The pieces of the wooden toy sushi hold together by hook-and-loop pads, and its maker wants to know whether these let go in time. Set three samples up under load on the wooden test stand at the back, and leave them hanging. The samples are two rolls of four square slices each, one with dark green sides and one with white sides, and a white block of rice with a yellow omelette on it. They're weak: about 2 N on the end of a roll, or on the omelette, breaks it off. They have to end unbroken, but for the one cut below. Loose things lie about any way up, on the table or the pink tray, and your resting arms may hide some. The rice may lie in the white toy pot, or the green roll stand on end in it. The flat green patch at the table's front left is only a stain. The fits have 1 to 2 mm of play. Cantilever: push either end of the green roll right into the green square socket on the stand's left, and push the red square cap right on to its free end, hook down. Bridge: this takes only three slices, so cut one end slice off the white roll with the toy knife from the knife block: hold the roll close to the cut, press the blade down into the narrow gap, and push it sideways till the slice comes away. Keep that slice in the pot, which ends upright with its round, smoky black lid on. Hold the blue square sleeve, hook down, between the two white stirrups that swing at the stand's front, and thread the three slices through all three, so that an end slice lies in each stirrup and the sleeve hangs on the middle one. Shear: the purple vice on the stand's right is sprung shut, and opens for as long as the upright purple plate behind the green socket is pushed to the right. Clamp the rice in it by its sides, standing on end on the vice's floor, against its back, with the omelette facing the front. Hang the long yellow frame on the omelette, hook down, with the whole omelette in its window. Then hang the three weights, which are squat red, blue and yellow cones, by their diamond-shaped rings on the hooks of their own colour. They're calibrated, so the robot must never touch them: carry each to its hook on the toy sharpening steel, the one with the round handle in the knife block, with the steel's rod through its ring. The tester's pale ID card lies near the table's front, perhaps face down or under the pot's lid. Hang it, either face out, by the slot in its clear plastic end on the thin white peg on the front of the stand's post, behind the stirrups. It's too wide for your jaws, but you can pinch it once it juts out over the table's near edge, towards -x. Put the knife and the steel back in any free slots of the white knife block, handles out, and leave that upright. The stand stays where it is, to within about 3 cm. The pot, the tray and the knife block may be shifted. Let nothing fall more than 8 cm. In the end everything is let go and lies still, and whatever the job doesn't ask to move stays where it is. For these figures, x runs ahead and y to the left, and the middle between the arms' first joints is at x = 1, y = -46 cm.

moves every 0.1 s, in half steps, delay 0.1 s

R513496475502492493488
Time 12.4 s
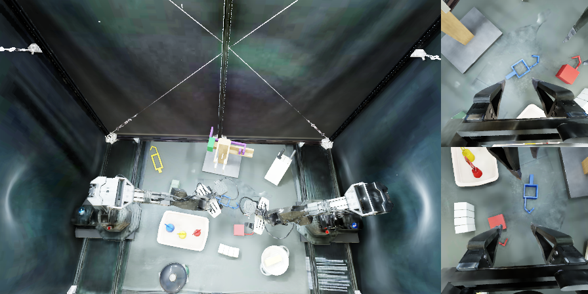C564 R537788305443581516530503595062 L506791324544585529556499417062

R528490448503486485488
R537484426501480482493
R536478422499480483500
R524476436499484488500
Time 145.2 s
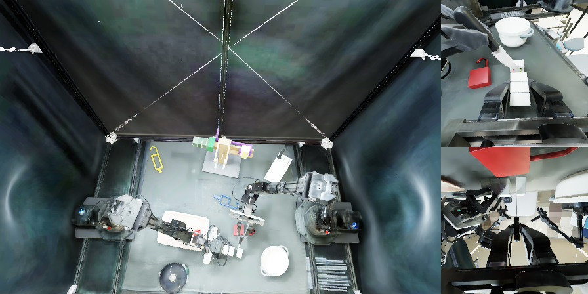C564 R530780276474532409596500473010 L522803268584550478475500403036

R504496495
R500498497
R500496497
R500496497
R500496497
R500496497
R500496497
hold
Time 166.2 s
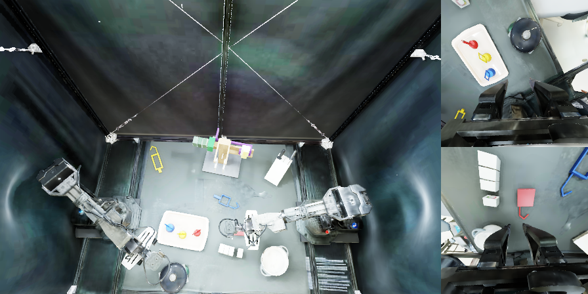C564 R541785283500600494506506600026 L438773266517598488446500416049

R463518438504516502500
R475510454504508502500
R479508463502506503500
R479508466502508503500
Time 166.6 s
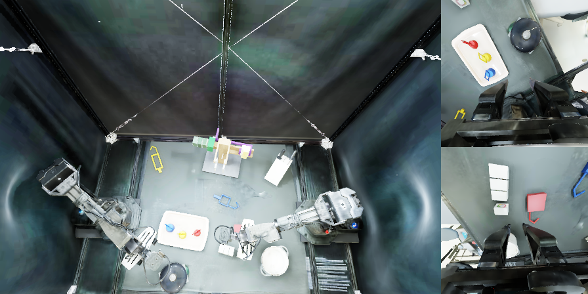C564 R536788275501600496515504599026 L438773266517598488446500416049

R479508466502508503500
R482506466504504505500
R486502475
R489502479502502503500
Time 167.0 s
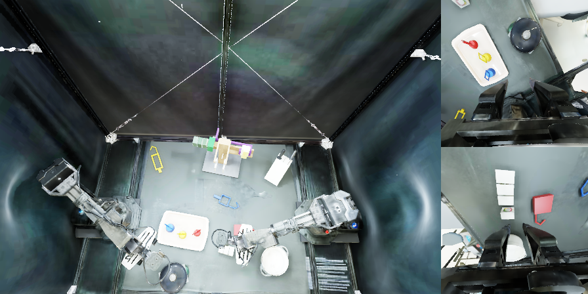C564 R534790271501600498520502598026 L438773266517598488446500416049

R489500479
R487500480502504503500
R490502480
R490500480502504503500
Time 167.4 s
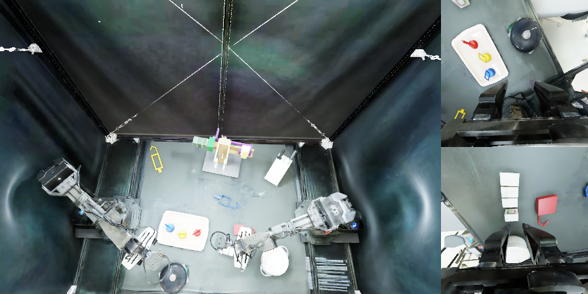C564 R532791269501600499522501598026 L438773266517598488446500416049

R492500483
R493498488
R496494491
R497496492
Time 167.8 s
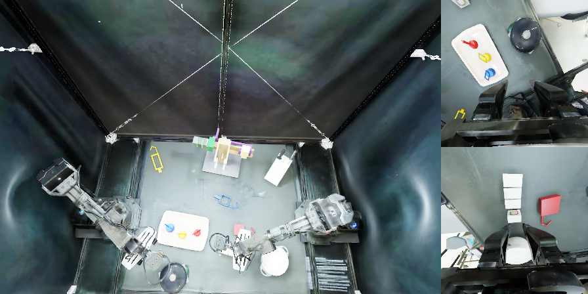C564 R531791267501600499524500597026 L438773266517598488446500416049

R498494494
R497494492
R497494492
R497494492
R497494492
R497494492
R496496495
R496496498
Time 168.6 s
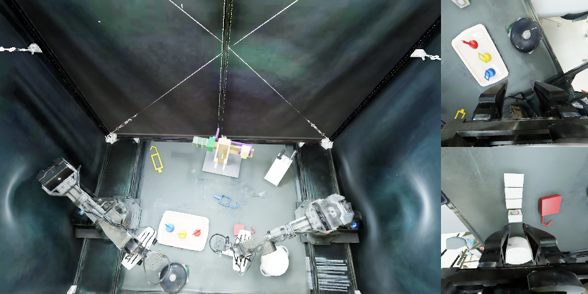C564 R531791266500600500524500597026 L438773266517598488446500416049

R496496498
R497496500
hold
R498518501498498501529
R498534501498496501529
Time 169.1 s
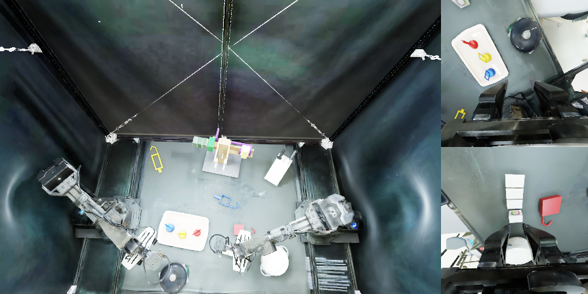C564 R531791266499600500523501597032 L438773266517598488446500416049

R501536502500496500517
R508538504
R508536504
R511534504
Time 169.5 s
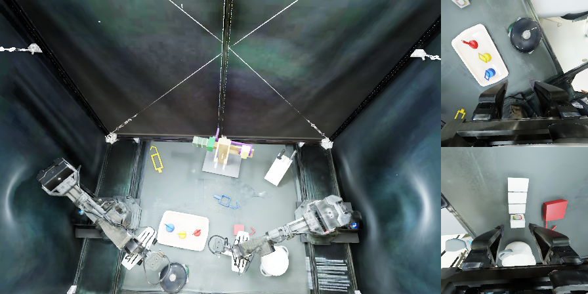C564 R529795266498600499522502597054 L438773266517598488446500416049

R511532504
R511528504
R511522504
R512520506
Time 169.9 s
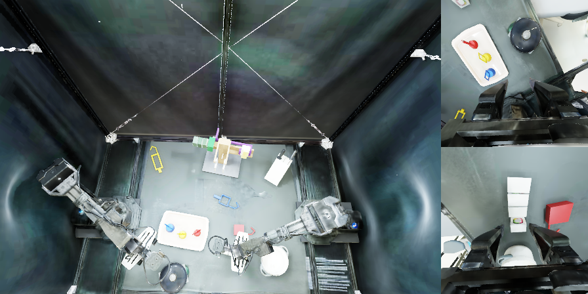C564 R529799265498600499522502597054 L438773266517598488446500416049

R511522504
R511526504
R511520504
R511514504
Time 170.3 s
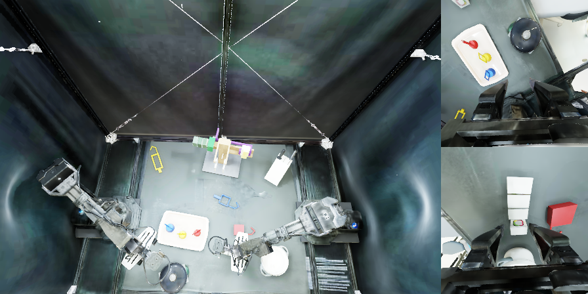C564 R529801265498600499522502597054 L438773266517598488446500416049

R512510506
R512510506
R508506504
R507504502
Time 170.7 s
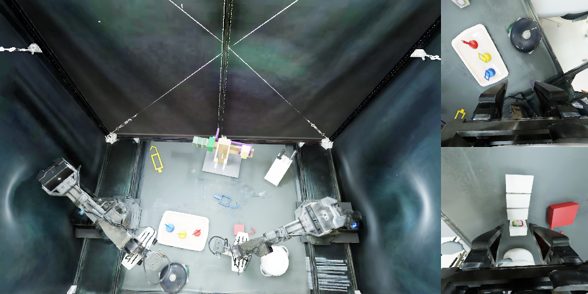C564 R530802266498600499522501598054 L438773266517598488446500416049

R507504502
R507504502
R507504502
R507504502
R507504502
R507504502
R504504502
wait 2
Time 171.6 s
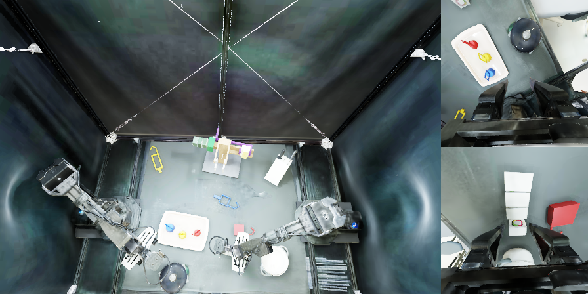C564 R530803266499600499522501598054 L438773266517598488446500416049

hold
R501502502500498500495
R501500502500498500495
R500500500500500500492
R501500502500500500492
R498498501500500500492
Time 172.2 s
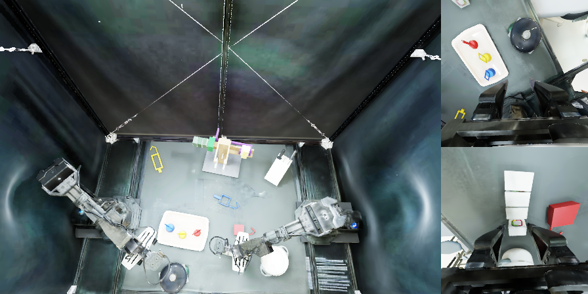C564 R531803266499600499521501598046 L438773266517598488446500416049

R498498501500500500492
R498498501500500500492
R498498501500502500492
R498498501500502500492
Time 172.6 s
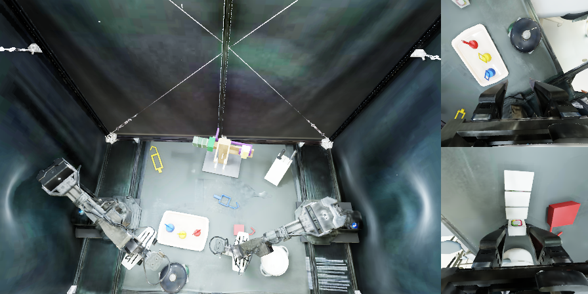C564 R531803266499600499521501598036 L438773266517598488446500416049

R498498501500502500495
R498498501500500500495
R498480501500500500506
R498462501
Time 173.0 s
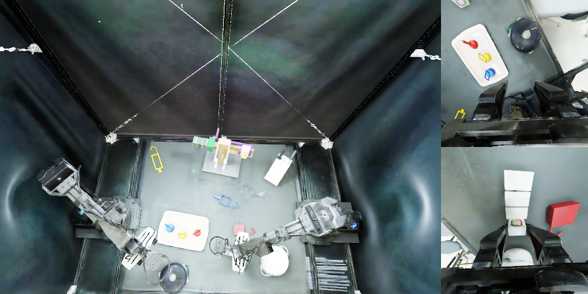C564 R531803266500600500521501598036 L438773266517598488446500416049

R515438496500506503500
R524418489499512506500
R551412481499518506500
R577420479500522503500
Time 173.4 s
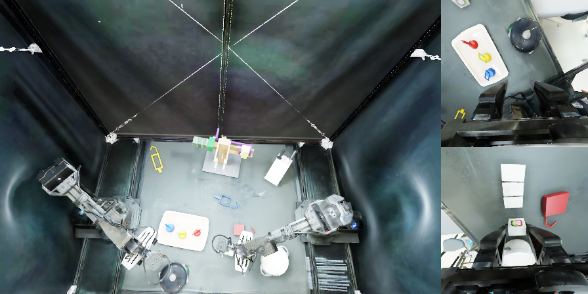C564 R535795266500600500526500597036 L438773266517598488446500416049

R583436480500524503500
R582452482498522501500
R569466488498518501500
R564478489498518501500
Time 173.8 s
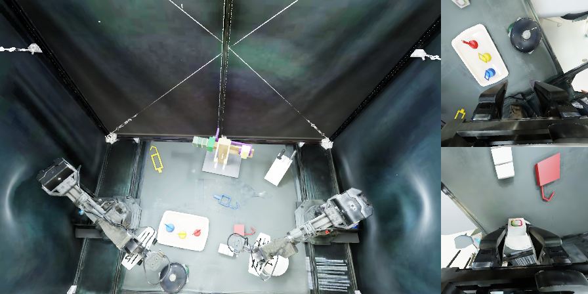C564 R549785263499600500539500592036 L438773266517598488446500416049

R563488490500518500500
R557494489500514500500
R537496492498508501500
R528500494498508501500
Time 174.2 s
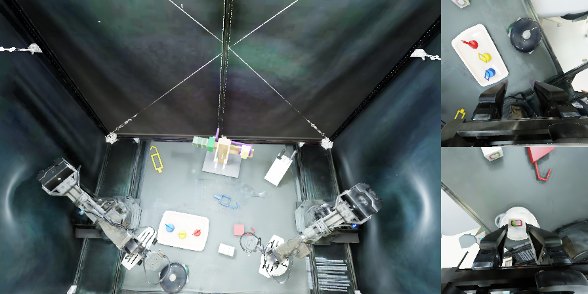C564 R559783261499600500548500588036 L438773266517598488446500416049

R525502496500508500500
R525504493500508500500
R524504495500506500500
R518502497
